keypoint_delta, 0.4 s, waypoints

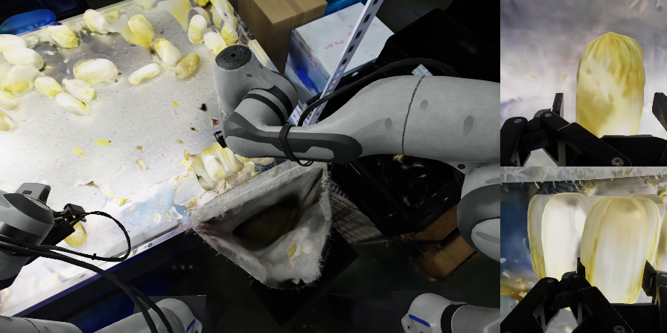R -32 703 371, -1 100 0, -89 -1 -45, 53. L -549 805 127, 1 100 0, -76 0 -65, 86. Camera 830, 0 92 38, 100 0 0

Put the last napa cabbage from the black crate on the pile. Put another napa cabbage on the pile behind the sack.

R499500500516500509489501495 L500500501545499539453500461
